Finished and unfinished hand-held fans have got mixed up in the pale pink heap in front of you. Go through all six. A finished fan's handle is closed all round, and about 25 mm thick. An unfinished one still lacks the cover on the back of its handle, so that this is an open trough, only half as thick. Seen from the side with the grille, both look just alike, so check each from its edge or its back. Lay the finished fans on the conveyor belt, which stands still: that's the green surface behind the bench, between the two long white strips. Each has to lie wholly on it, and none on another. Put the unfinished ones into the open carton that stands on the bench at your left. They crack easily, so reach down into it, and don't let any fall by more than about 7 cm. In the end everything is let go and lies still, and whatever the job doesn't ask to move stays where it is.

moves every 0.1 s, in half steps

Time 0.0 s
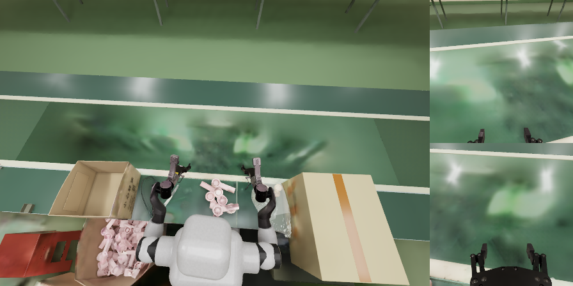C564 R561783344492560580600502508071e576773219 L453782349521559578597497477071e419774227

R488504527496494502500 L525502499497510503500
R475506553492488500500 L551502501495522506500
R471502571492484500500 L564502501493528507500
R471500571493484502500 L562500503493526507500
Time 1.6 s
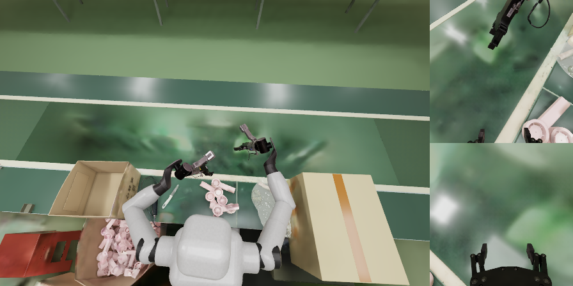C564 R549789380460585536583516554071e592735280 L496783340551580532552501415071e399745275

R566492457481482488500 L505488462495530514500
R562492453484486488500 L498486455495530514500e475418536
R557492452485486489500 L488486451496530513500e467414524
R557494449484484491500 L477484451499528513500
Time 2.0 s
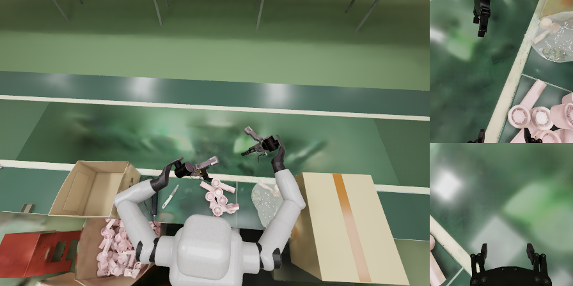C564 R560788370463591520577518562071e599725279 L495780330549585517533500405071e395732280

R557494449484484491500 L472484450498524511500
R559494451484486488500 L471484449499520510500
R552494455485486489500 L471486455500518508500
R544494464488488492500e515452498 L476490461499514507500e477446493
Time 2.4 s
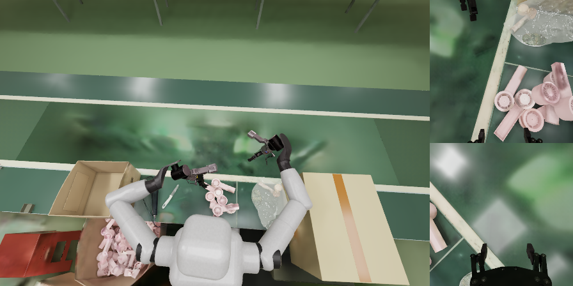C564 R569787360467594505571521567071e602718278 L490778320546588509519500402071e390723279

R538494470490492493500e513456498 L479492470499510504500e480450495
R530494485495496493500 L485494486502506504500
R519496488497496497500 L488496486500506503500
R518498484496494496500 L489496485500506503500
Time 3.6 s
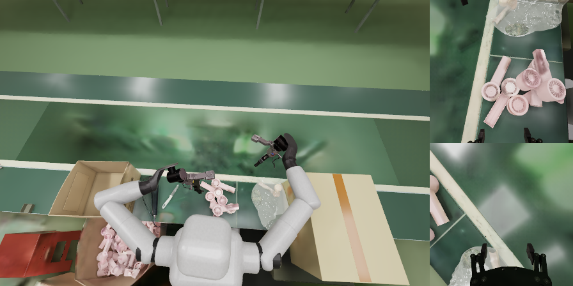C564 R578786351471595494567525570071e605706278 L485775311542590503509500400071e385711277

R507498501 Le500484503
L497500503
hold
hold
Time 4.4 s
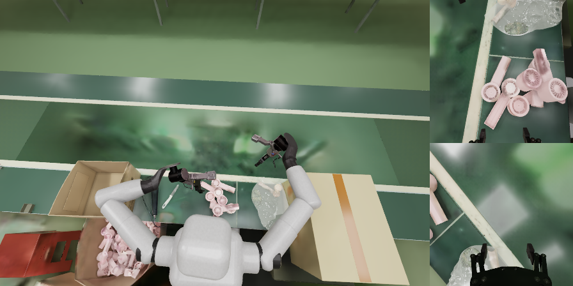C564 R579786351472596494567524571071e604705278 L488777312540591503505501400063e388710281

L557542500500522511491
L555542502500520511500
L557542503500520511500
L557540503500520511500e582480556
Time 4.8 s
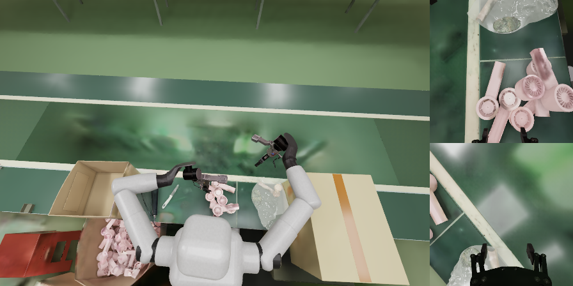C564 R579786351472596494567524571071e604705278 L499786312533594498491501400059e402710293

L557540503500520511500e586476551
L554540509502520513500
L557540506502520513500
L558538505502520513500
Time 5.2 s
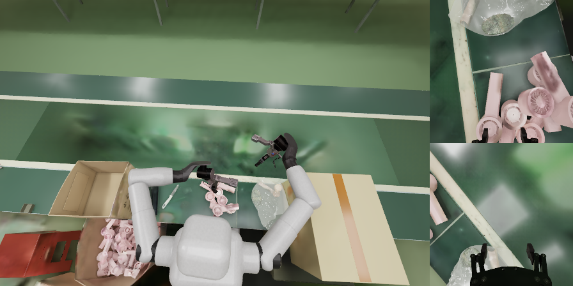C564 R579786351472596494567524571071e604705278 L510793313525597494477500403058e419707301

L536522503502512507500
L533518503500508506500
L534518504500510506500
L540518501502512507500
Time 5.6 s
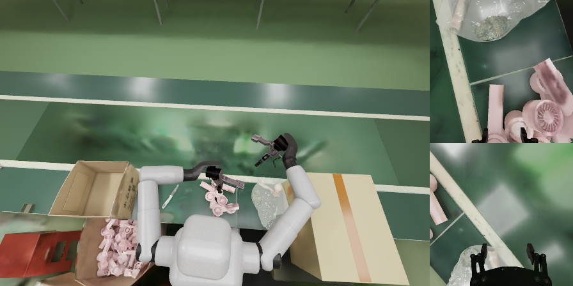C564 R579786351472596494567524571071e604705278 L516797314521597493471499404058e429707304

L523512502502506504500
L520508502500504503500
L519508503500504503500e533488503
L521508500500506503500e536488503
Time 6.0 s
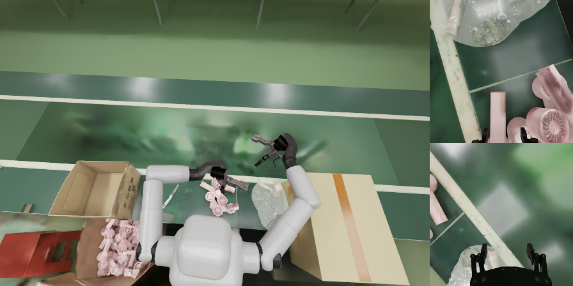C564 R579786351472596494567524571071e604705278 L522799314518598492467498406058e437706305

L516506504503504503500
L514506502503504503500
L513506501
L513506501500504503500
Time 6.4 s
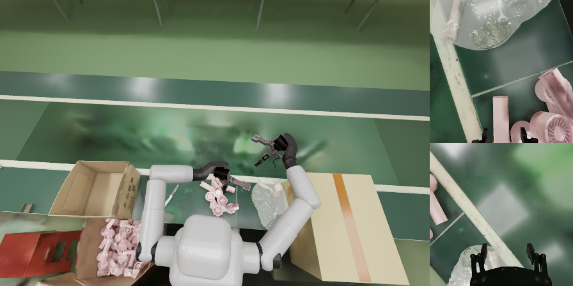C564 R579786351472596494567524571071e604705278 L524800314517598493465499406058e441706305

L513506501
L508504500
hold
hold
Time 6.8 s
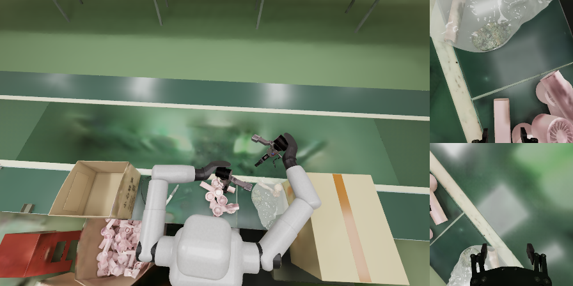C564 R579786351472596494567524571071e604705278 L526800314516598492464499407058e443706305

hold
L504522501
L507536501499500501500
L506534497
L506526497
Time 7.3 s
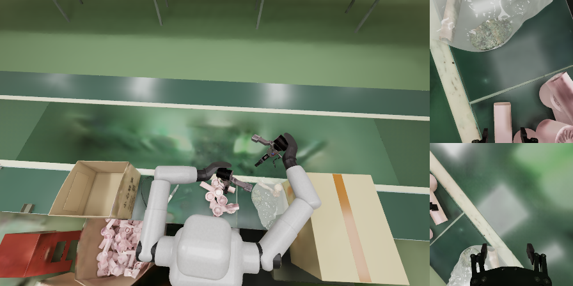C564 R579786351472596494567524571071e604705278 L527806314515598492464498407058e446709305

L504524498
L504522498
L503516500e500524497
L501514499e499524499
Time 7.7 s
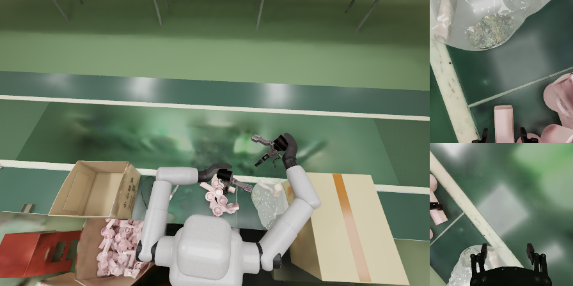C564 R579786351472596494567524571071e604705278 L527809315515599492463498407058e447712304

L504514496
L504514498
L504514498
L503510497
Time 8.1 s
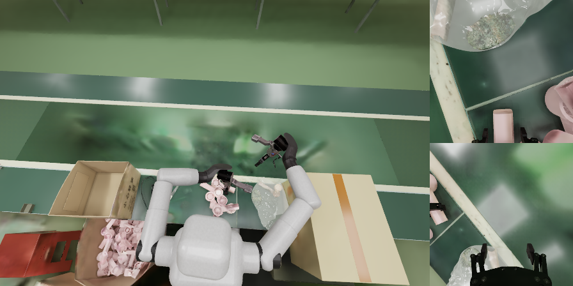C564 R579786351472596494567524571071e604705278 L528812314515598492464498407058e447715304

L500506500500500500460
L501502501500500500460
L500500500500500500460
L500500500500500500468
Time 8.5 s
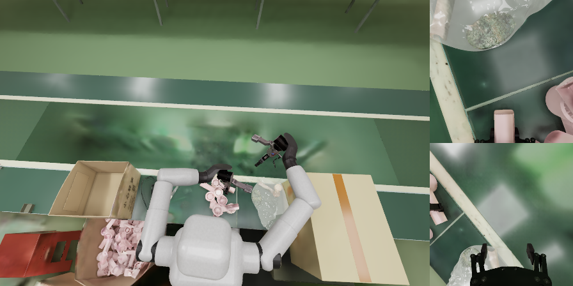C564 R579786351472596494567524571071e604705278 L528813314515598492464498407034e447715304

L500500500500500500468
L500500500500500500468
hold
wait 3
L500472500
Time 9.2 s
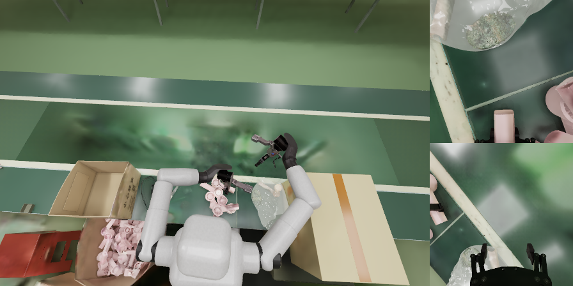C564 R579786351472596494567524571071e604705278 L528812314515599491464497407034e447714304

L500442500
L495424517501498501490
L489422530504496501490
L487448535504496501490
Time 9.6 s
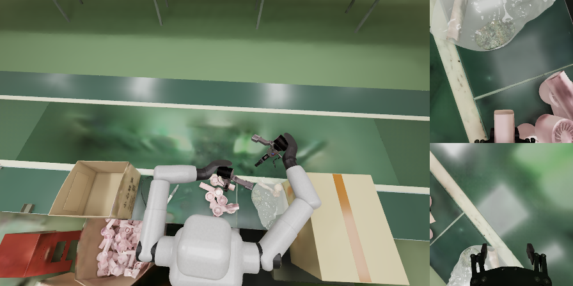C564 R579786351472596494567524571071e604705278 L526799317514599493465498406034e445707305

L490474526501496501490
L492488520
L492492517501498501490
L494492516
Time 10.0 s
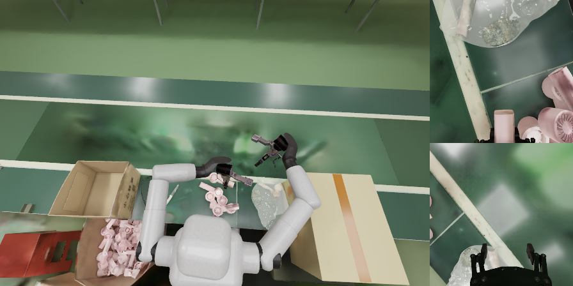C564 R579786351472596494567524571071e604705278 L525797320513599493466498406034e444705305

L492492514503498503490
L492492517
L492494514e494504500
L498496509e494506500
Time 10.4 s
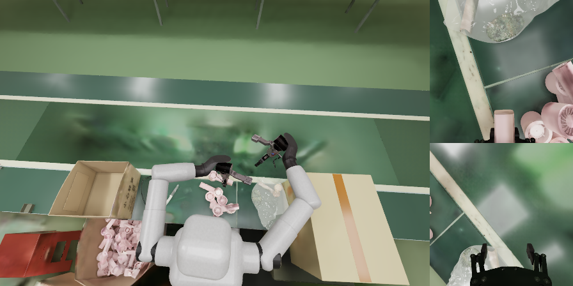C564 R579786351472596494567524571071e604705278 L523796323512599495467499406034e444704305

hold
hold
hold
L487500523500496500490
L472502548501492499490
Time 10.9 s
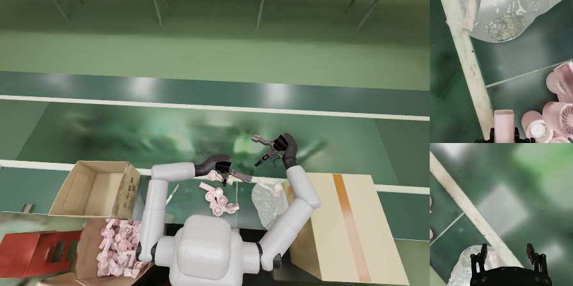C564 R579786351472596494567524571071e604705278 L522796325513599495468499405034e443705305

L463506564501490499490
L462506563500490500490
L463508561500492500490
L463510561503492500490
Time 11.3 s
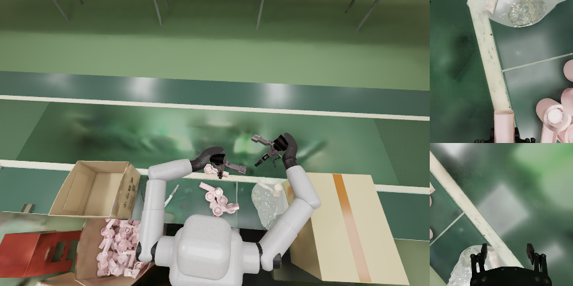C564 R579786351472596494567524571071e604705278 L516796336514599496473499404034e441705305

L462514563503492500490
L463516561500492500490e496522499
L464520560500490500490e500526500
L468522555499490499490
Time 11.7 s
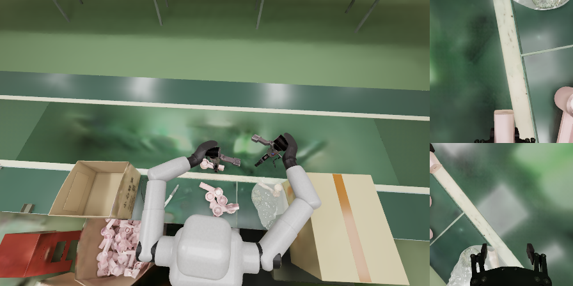C564 R579786351472596494567524571071e604705278 L508800349514599497480500402034e440708305

L480514533
L484522526500496500490
L487528523
L483532525500496500490
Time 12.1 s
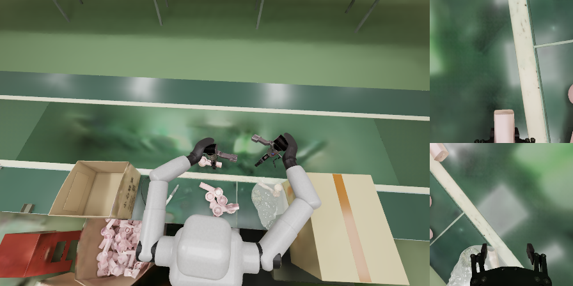C564 R579786351472596494567524571071e604705278 L505804355515599497482500402034e442712304

L491518513
L495518506
L499520504
L497524503
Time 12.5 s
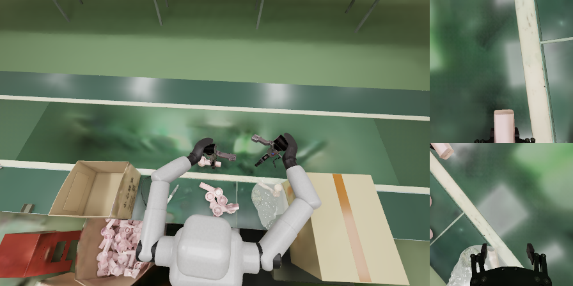C564 R579786351472596494567524571071e604705278 L504808357515599497483500401034e443714304

L499520501
L497516503
L499516501
L499516501
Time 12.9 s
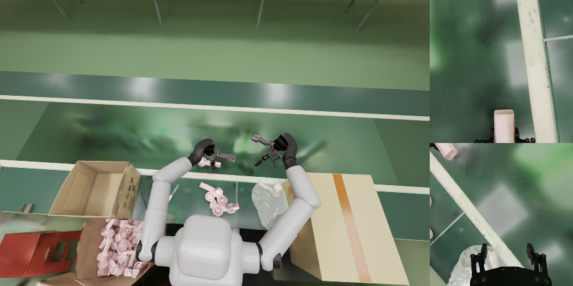C564 R579786351472596494567524571071e604705278 L504811357515599497483500401034e444716304

L499514501
L500508503
hold
hold
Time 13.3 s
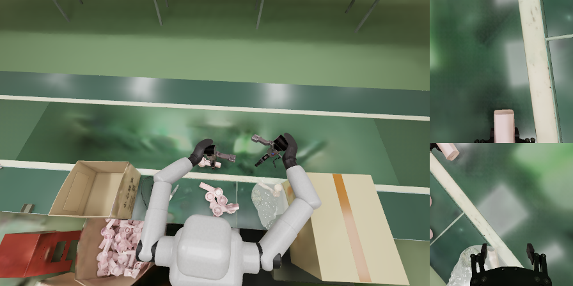C564 R579786351472596494567524571071e604705278 L504813357515599497483500401034e445717304

hold
hold
L500500500501500501520
L500500500501500501520
L499500499500500500518
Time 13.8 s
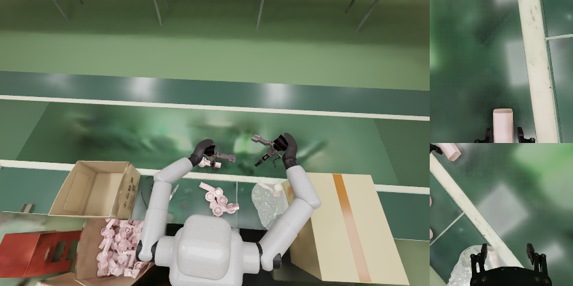C564 R579786351472596494567524571071e604705278 L504813357515599498483500401050e445717304

L499500501500500500505
hold
hold
hold
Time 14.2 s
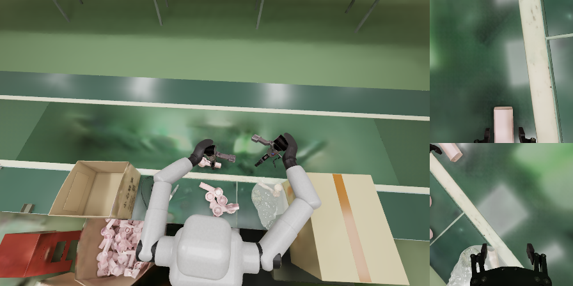C564 R579786351472596494567524571071e604705278 L504813357515599498483500401052e445717304

L496472499
L491444498
L488418489
L491408478
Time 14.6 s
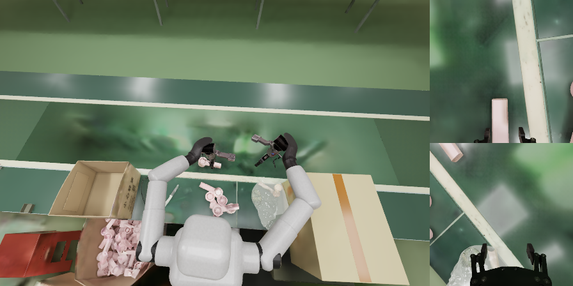C564 R579786351472596494567524571071e604705278 L502802355514599498483500401052e440711305

L495440485
L500476497
hold
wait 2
L510488474506496497509
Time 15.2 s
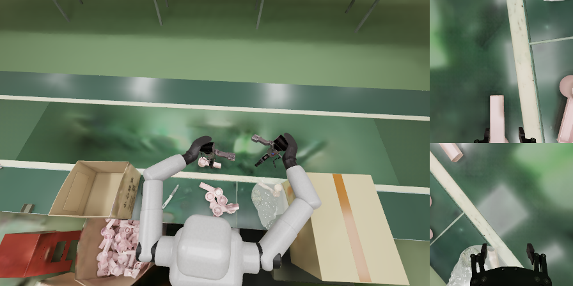C564 R579786351472596494567524571071e604705278 L501797354514599498483501401052e436706305

L519478450510494495509
L525470434511496494506
L527470435511496494500
L527472432510496493500
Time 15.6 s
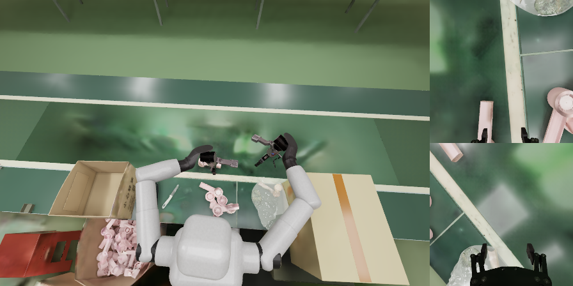C564 R579786351472596494567524571071e604705278 L506791342518598508489510401060e426706303

L527474432508496494500
L527478432507496493500
L528480431507496490500
L528484428505494488500
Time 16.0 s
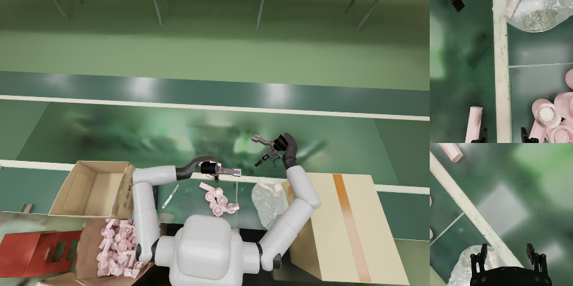C564 R579786351472596494567524571071e604705278 L511786329522596515494517402060e421710302

L529484427501494487500e487514493
L531488428499494486500e491494498
L523490440502494489500
L523496434498496485500
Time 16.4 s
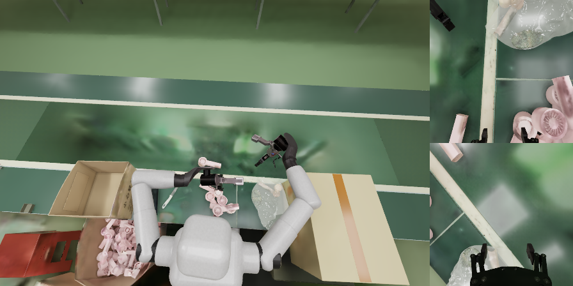C564 R579786351472596494567524571071e604705278 L517784315531594516501517401060e419714300

L527500429493496480500
L528504428491494481500e487540488
L528506428489494482500e493528490
L527510432492494488500
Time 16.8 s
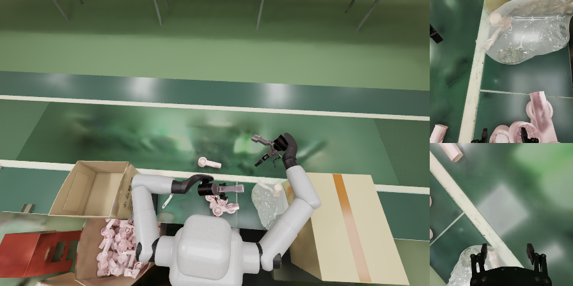C564 R579786351472596494567524571071e604705278 L522784302542590513508511401060e417721298

L527516429491492492500
L530514432491494498500e534510510
L526512445494496503500e543484518
L518510462500496506500
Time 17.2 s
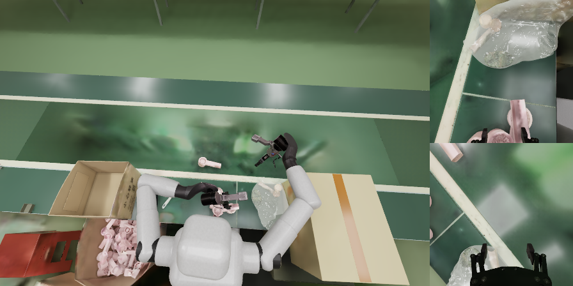C564 R579786351472596494567524571071e604705278 L527787290542590511513506401060e422724299

L512506478
L510506480499500504500e532466516
L510508480499498507500e539456520
L509508490503498508500
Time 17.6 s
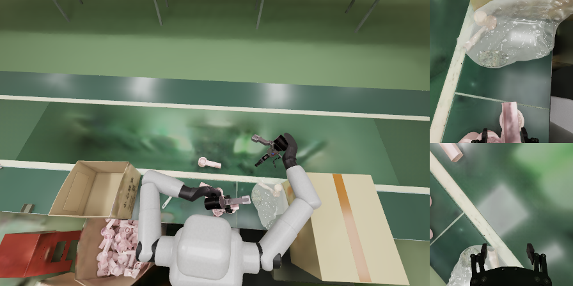C564 R579786351472596494567524571071e604705278 L529788286539592510514505401060e428720302

L508508488502498507500
L508506488
L508506488502498504500e530474509
L507506490500498506500e533470508
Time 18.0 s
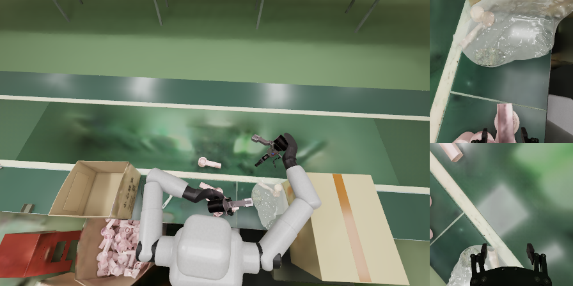C564 R579786351472596494567524571071e604705278 L530790283535593511515506401060e434717303

L507504493502500507500
L506504497
L504502498
hold
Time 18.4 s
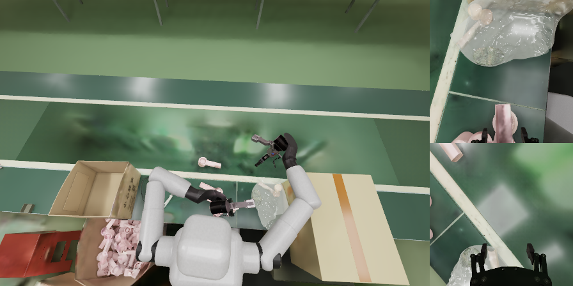C564 R579786351472596494567524571071e604705278 L531790282532594511515507401060e437715304

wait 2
L507520504
L512536505
L510534501
L508526500
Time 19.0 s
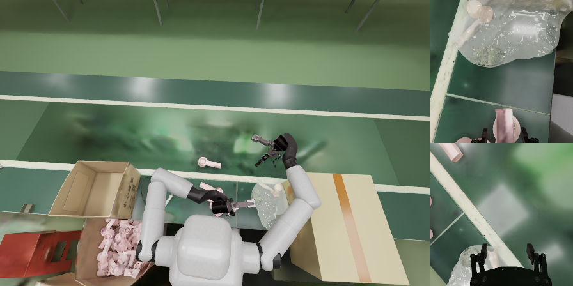C564 R579786351472596494567524571071e604705278 L532795283532594512515507401060e439718304

L509524502
L507522501
L504516498
L504514498
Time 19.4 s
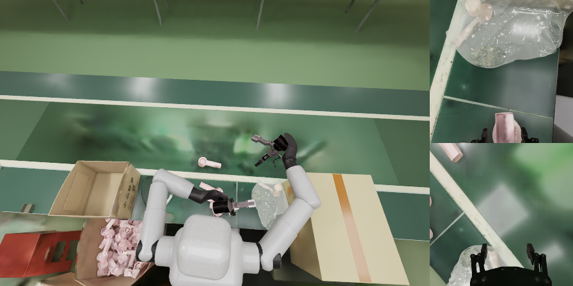C564 R579786351472596494567524571071e604705278 L534799283532594512515507401060e440720303

L506516500
L506516500
L506516500
L503512500
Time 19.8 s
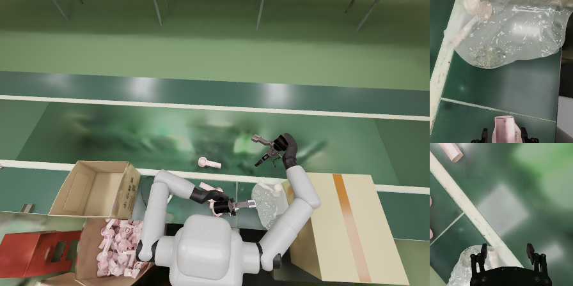C564 R579786351472596494567524571071e604705278 L535801284532594512515507401060e441722303

L501506499500500500460
L501502499501500499460
L501500499501500499460
L500502497500500500469
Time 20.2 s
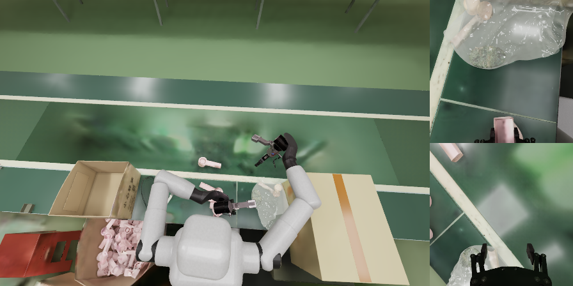C564 R579786351472596494567524571071e604705278 L535802284533594512515507401033e441722303

L500502500500500500469
L500500500500500500469
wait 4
L500470500
L500440500
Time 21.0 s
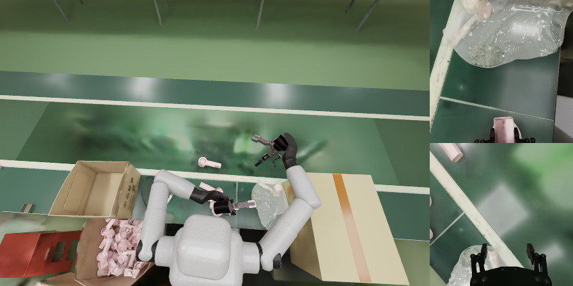C564 R579786351472596494567524571071e604705278 L534799283532594511516506401033e440721303

L497426521503504494490
L488430540507508490490
L474454558509510487490
L470476562509512484490
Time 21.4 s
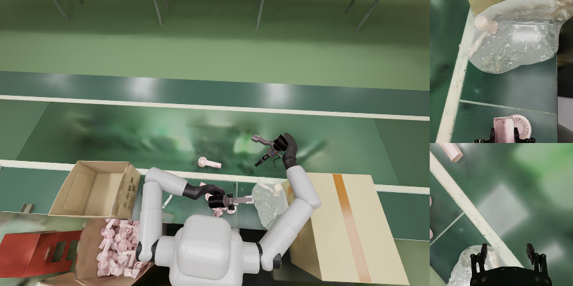C564 R579786351472596494567524571071e604705278 L533788289539591513510510401033e433715304

L465492565508510486490e420472487
L465494562507510487490e427462485
L462492568509510487490
L463494567508510486490
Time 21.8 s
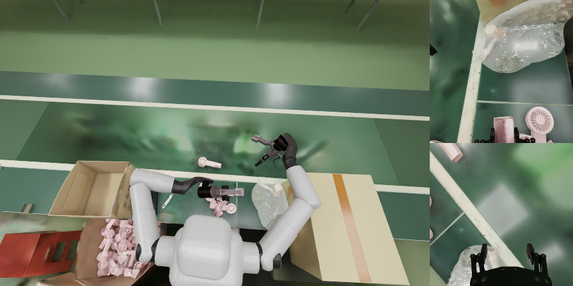C564 R579786351472596494567524571071e604705278 L526787303551585513502515401033e416710300

L463494564508512486490
L462494568508510486490
L465496565507508487490
L470496557507508490490
